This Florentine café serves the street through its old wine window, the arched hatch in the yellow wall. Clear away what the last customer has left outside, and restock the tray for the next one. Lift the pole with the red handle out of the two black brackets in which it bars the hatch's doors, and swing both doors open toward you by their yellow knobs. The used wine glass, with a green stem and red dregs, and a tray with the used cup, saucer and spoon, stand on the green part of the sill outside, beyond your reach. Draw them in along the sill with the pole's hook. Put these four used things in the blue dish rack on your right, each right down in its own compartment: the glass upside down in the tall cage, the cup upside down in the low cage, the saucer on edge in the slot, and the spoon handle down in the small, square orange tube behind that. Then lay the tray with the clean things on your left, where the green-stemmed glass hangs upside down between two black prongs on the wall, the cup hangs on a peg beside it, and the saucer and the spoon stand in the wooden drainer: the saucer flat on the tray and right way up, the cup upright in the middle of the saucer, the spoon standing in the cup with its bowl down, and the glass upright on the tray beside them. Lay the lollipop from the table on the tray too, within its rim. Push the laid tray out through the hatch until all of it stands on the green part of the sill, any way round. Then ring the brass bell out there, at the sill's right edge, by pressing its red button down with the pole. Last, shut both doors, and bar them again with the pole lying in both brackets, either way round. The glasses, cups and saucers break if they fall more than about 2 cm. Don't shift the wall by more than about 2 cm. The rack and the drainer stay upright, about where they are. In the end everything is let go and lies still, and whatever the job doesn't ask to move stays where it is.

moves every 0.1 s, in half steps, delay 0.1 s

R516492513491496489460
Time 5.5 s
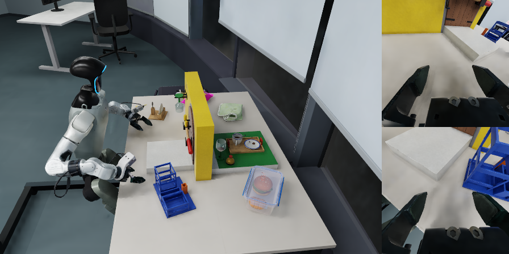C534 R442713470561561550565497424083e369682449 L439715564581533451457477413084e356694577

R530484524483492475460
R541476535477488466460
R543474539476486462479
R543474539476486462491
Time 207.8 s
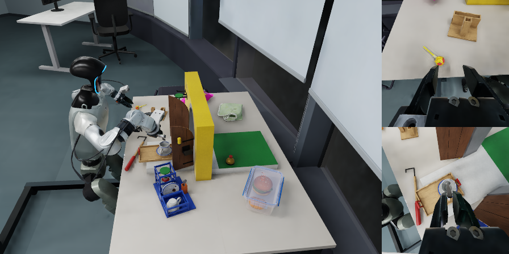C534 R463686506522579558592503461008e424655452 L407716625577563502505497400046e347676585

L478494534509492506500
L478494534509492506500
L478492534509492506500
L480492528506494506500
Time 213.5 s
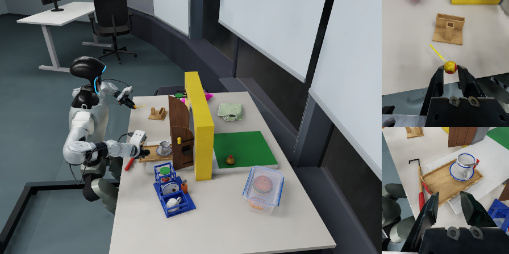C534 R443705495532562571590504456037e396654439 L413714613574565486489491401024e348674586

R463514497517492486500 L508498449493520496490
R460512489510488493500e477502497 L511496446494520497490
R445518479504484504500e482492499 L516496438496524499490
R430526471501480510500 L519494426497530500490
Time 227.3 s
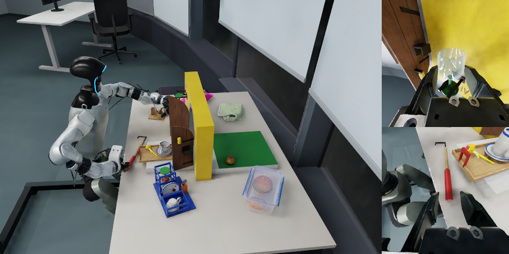C534 R423715490522557579597498475037e386655438 L485685571582495443557497582047e403672597

L500508500499498504460
L500506500497498503460
L500506500
L500506500
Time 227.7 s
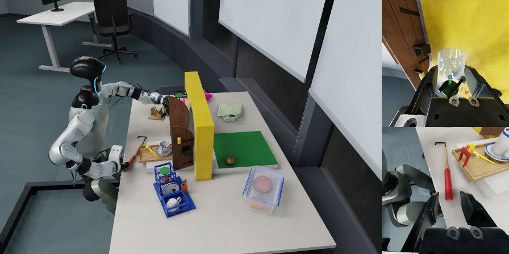C534 R423715490522557579597498475037e386655438 L485685572583495444556497583047e403671597

L499504499
L499504499
L499504499
L500504500
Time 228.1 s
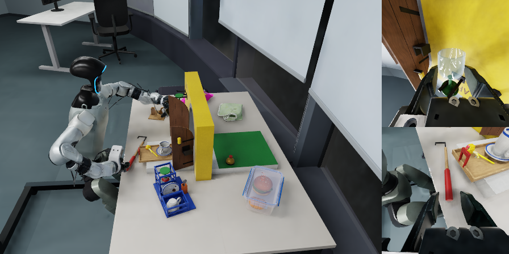C534 R423715490522557579597498475037e386655438 L485685572583495444556498583047e403671597

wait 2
L496498499
L490494499
L470494496
L453496493
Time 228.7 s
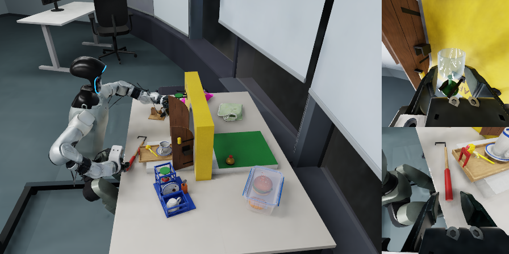C534 R423715490522557579597498475037e386655438 L483685572583497445555498583047e401670598

L438496489500508497490
L431496485500514497490
L426500472496520504490
L425500457490526510490
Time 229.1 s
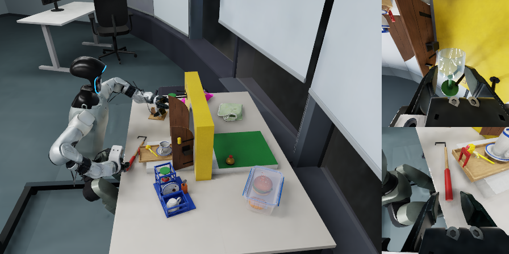C534 R423715490522557579597498475037e386655438 L471685571580498440560499580047e395666601

L446496461490520507490
L461484451486510509490
L467488439483504517490
L471492441483502520490
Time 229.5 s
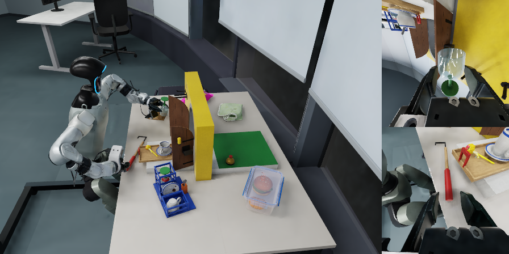C534 R423715490522557579597498475037e386655438 L463686563575502434565511575047e391662602

L470496437480502526490
L468498432478500528490
L473496448483502520490
L476496451480502523490
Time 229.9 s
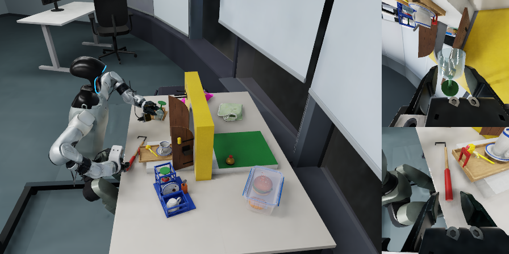C534 R423715490522557579597498475037e386655438 L457687552573507433563530572047e390659602

L478496456479502527490
L474498449472504534490
L476496451471504536490
L478496456471504536490
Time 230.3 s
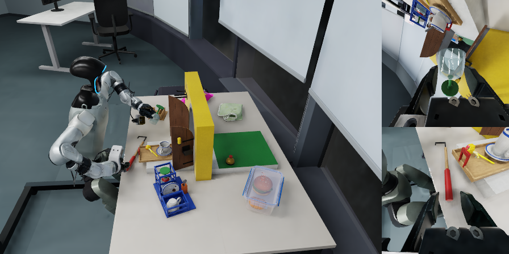C534 R423715490522557579597498475037e386655438 L454688545571513430556550566047e390658602

L480496458471506536490
L483496463471506536490
L484494465471506536490
L486492466469506534490
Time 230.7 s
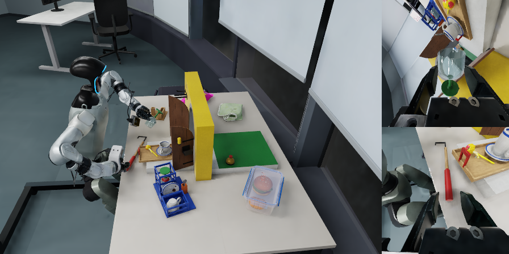C534 R423715490522557579597498475037e386655438 L450689539565518426544571556047e391658602

L484492468468506536490
L487494470468506536490
L488494472468506536490
L490494473469506534490
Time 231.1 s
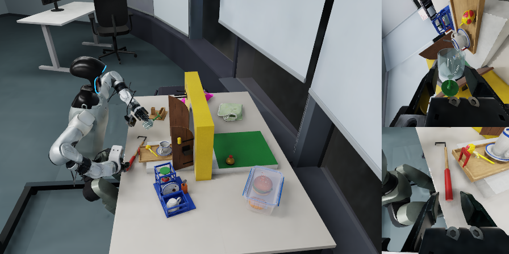C534 R423715490522557579597498475037e386655438 L447689533558518420527587540047e392659602

L493494476471504536490
L493494476471502536490
L496494476471502536490
L497496477472502537490
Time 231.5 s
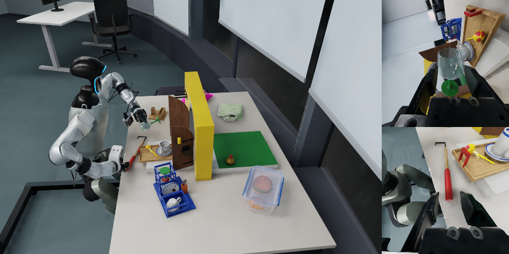C534 R423715490522557579597498475037e386655438 L445689529551517416508597524047e394661601

L497494477472502537490
L497496477473502538490
L498496476473500538490
L501496476475500540490
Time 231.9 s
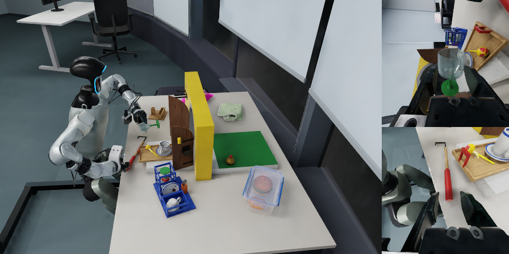C534 R423715490522557579597498475037e386655438 L444689525546515412486598510047e396664601

L501496476475500540490
L501496476476500541490e510528493
L501496476476500541490e510530493
L504490476475500540490
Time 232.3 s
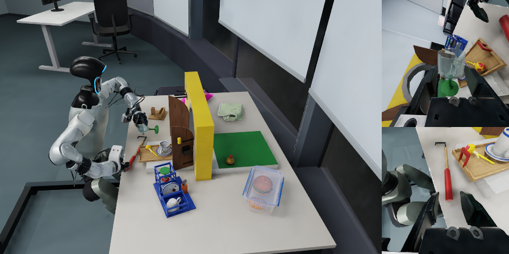C534 R423715490522557579597498475037e386655438 L444689521541514410461592497047e399667599

L505488477476500538490
L505490474476500541490
L505492474478500543490
L504494473479500544490
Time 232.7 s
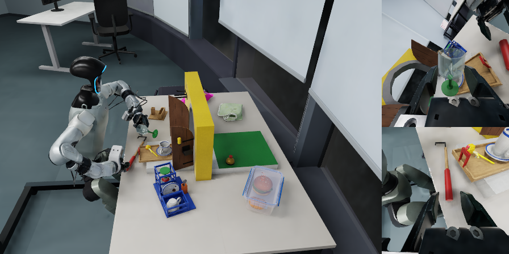C534 R423715490522557579597498475037e386655438 L444687516537511408440579486047e401671598

L505496474481500543490
L507494473481500543490
L507494473481500543490
L507494473481500545490
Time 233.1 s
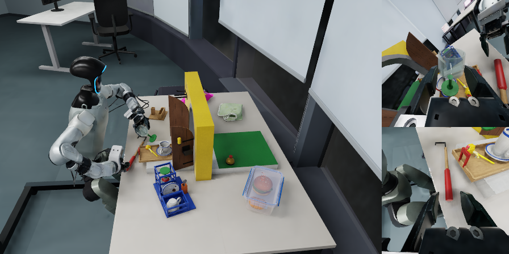C534 R423715490522557579597498475037e386655438 L445687512534509406422559478047e404674595

L505494474481500545490
L505494474482500544490
L505494474482500544490
L505496472481502543490e513526479
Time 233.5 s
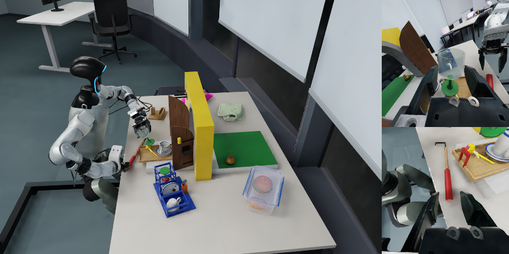C534 R423715490522557579597498475037e386655438 L445686508531507405410534473047e407677592

L505496472481502543490e511528477
L506494483488500527490
L504502490494500517490
L501508493496500510490
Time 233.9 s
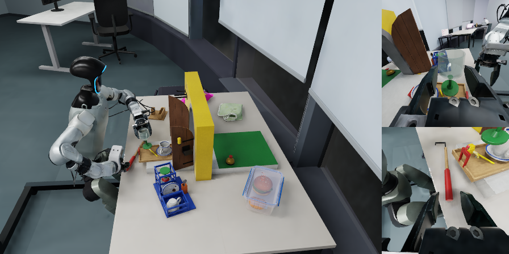C534 R423715490522557579597498475037e386655438 L446687504530505405405513471047e409681590

L501512490494500511490
L500512492494502511490
L499510490493502510490
L497510492494502509490
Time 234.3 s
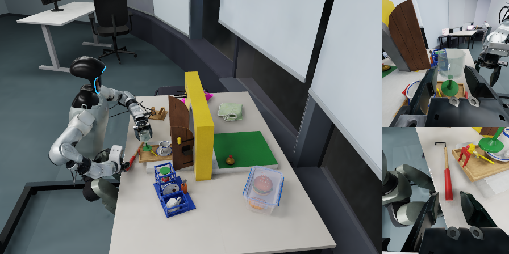C534 R423715490522557579597498475037e386655438 L447689503530505405405506471047e409682588

L497506492496502507490
L497500494
L496496496
L496494496
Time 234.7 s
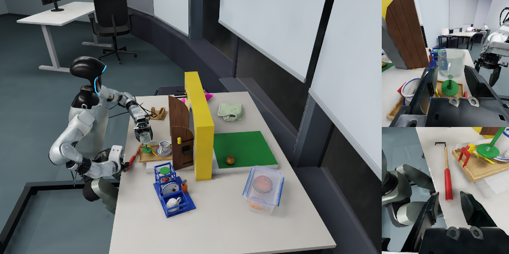C534 R423715490522557579597498475037e386655438 L447691503530505405405503470047e409684588

L496494496
L496494496
L496494496
L497496497
L497496497
hold
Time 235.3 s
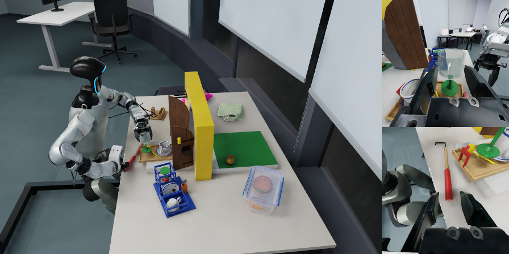C534 R423715490522557579597498475037e386655438 L447690502529504404404503471047e409684588

hold
hold
hold
L500512497503500500490
L499524493504500501490
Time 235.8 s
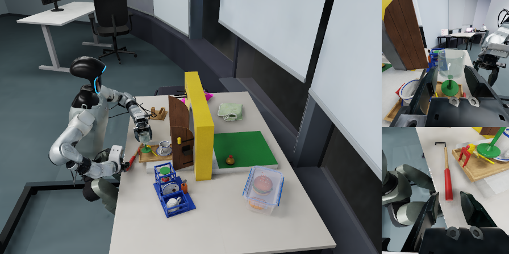C534 R423715490522557579597498475037e386655438 L446690502529504404404503472047e409684587

L500524494
L500530500
L501530501
L501528501
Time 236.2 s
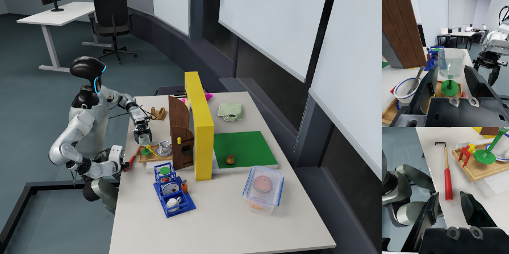C534 R423715490522557579597498475037e386655438 L446694501529506404404501471047e409685586

L501524501
L500520503
L499520501
L499520501
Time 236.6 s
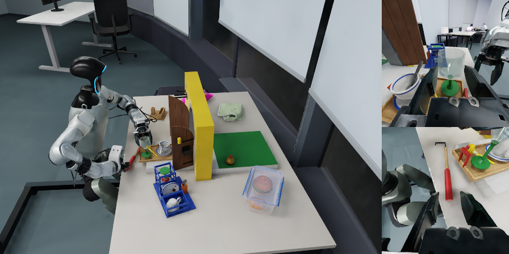C534 R423715490522557579597498475037e386655438 L446697501529505404404502471047e408687586

L499520499
L500516500503500497514
L499510501503500497513
L499506501503500500512
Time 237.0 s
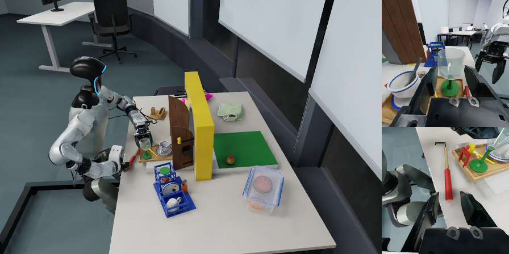C534 R423715490522557579597498475037e386655438 L446698501529505404404502471058e407688585

L499508501
L499508501
L497508500
L497506500
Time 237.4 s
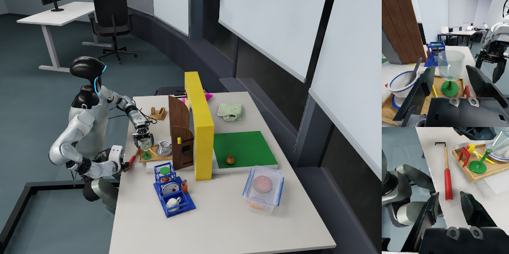C534 R423715490522557579597498475037e386655438 L446699501529506404404502471059e407688585

L499504501
hold
hold
hold
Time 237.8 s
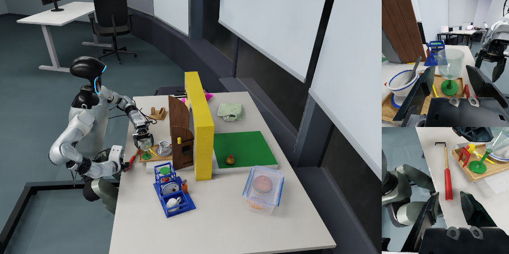C534 R423715490522557579597498475037e386657438 L446699501529506405404502471059e407687586

hold
R503518514500498500500 L494498514
R509536528501496501500 L492494528
R506546531500496506500 L485486552
R496550524496496510500 L479476564
R493536513496496507500 L482476555
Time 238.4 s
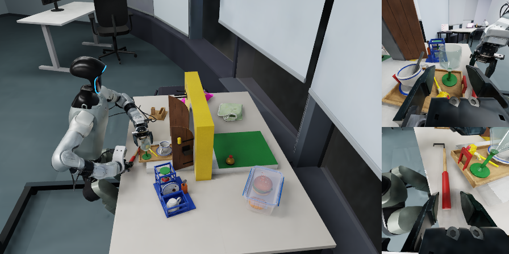C534 R425720495521555581597499476037e386665438 L444700510530509405404503471059e403684590

R496526510 L492474557494496500500
R496518507 L501474565496490499500
R499516510 L506478576497486500500
R500510506499500501462 L509474573497486500500
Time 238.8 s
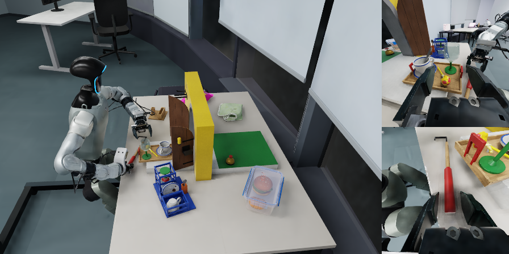C534 R425723497519556581597500477037e386669439 L443697521534510406406503467059e396677597

R501506504499500501462 L515474576499482501500
R501502501499500501476 L518474582499480501500
R501500501499500501483 L515480556497486500500
R499500501500500500482 L516480558497484500500
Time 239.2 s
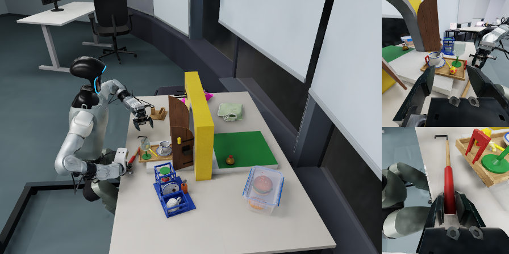C534 R425724497519556581597500478018e386670439 L444694534541510410409502459059e391669601

R499502501500500500482 L518484571501482501500
L521482590503478503500
L519484563500484500500e479474504
L520484565500482500500e480476503
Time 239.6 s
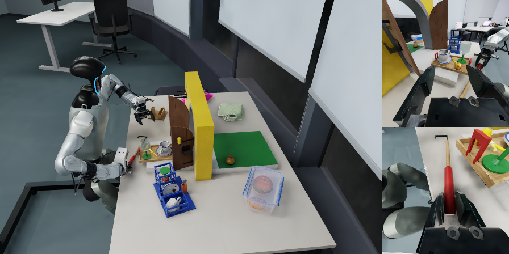C534 R425724498519556581597500477018e386670439 L446692545549513414413501451059e387662602

L520482573501480499500
L523478587504478499500
L520480568503482497500
L517484559501484499500
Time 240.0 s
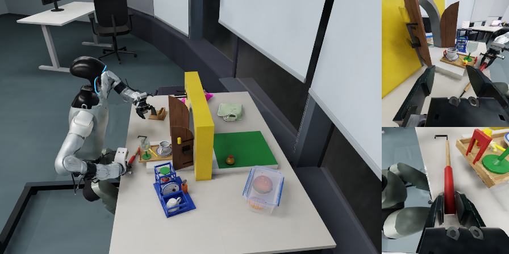C534 R425724498519556581597500477018e386670439 L448690556556514419418501443059e385658602

L515488554503486500500
L516490555503484500500
L515492548503486500500
L512492542503488500500
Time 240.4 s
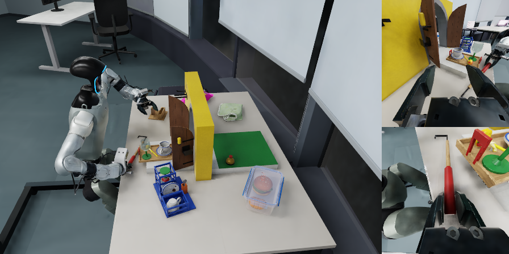C534 R425724498519556581597500477018e386670439 L449688562561514422421500439059e384655602

L510494538503490500500
L510496535503490500500
L510496532503490500500
L507496532504492499500
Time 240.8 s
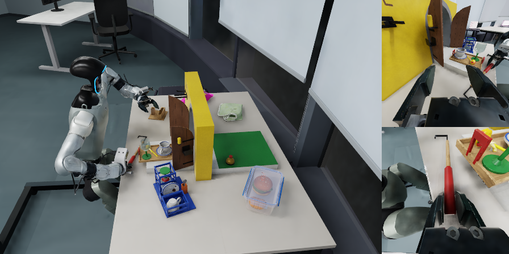C534 R425724498519556581597500477018e386670439 L449687566563515424423500436059e384653602

L507496532504492499500
L509498528504492499500
L507500521503492500500
L506502517503494500500
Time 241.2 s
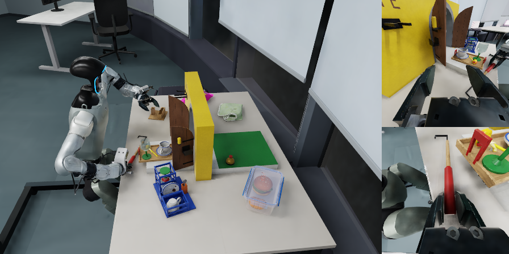C534 R425724498519556581597500477018e386670439 L450687568564515425424500435059e384653602

L506502517503494500500
L504500516
L506500517503494500500
L504500513
L503502508
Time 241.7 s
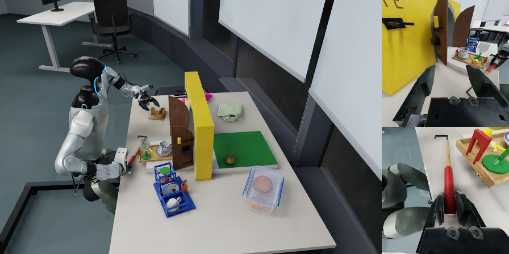C534 R425724498519556581597500477018e386670439 L450687569565515426425501434059e384652602

L501500504
hold
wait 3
R496476499
R490454499
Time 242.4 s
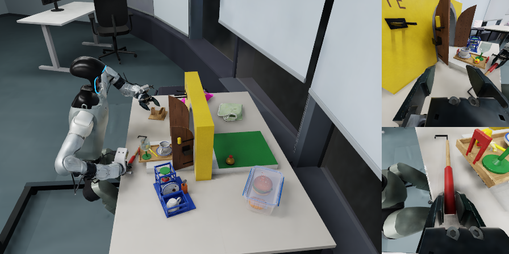C534 R424724497519557580597500478018e386666439 L451687570566516426425501433059e384652602

R480426495500498497490
R480406497506500491490
R493420485508500472490
R513444476511502455490
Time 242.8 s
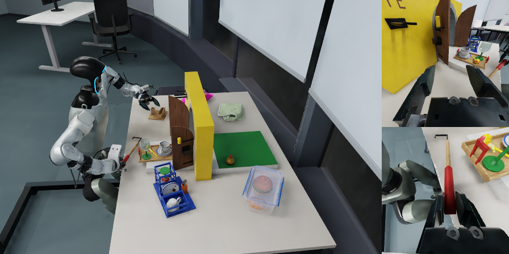C534 R417715492517562576597501478018e387653438 L451687570566516426425501433059e384652602

R518458459505506443490
R500468446497506446490
R485460446492508448490e414488508
R488454446491510446490
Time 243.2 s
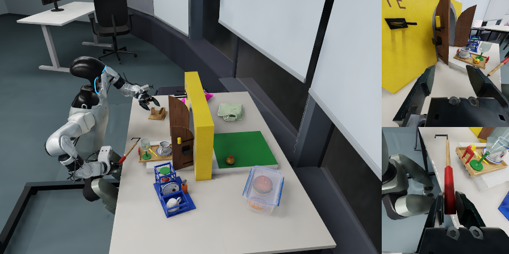C534 R417711482540556573592472471018e381646440 L451687570566516426425501433059e384652602

R467460448483508458490
R464460451480508461490
R460460455477508461490
R459460457474508463490
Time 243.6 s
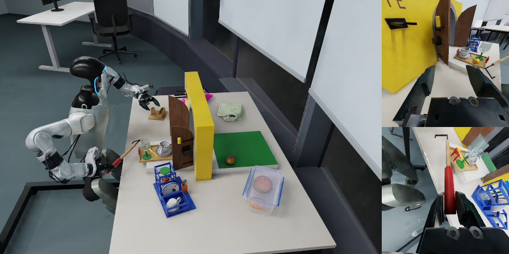C534 R411705472559553562579447470018e362645445 L451687570566516426425501433059e384652602

R454462458474508466490
R456464462477508472490
R466474475484504482490
R470478479487504485490
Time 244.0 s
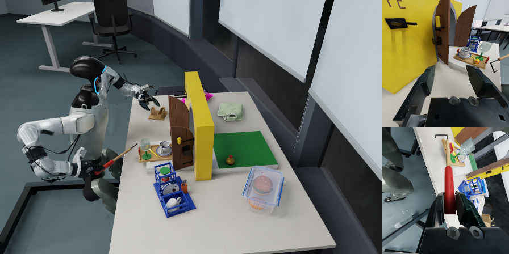C534 R405700465571549550566429475018e350646455 L451687570566516426425501433059e384652602

R476478479489506486490
R476478479491508486490
R480480483493506490490
R483482486496504490490
